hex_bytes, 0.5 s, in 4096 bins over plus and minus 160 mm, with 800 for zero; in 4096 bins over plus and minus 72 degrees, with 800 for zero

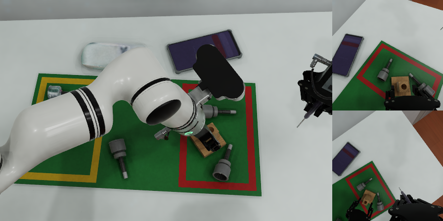R 245 553 264, 0 100 0, 85 0 -53, 10. L 81 697 276, 31 93 20, 52 0 -85, 48. Camera 763, 0 91 42, 100 0 0

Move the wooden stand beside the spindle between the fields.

800800800800800800FFF8097F78A680080080051D
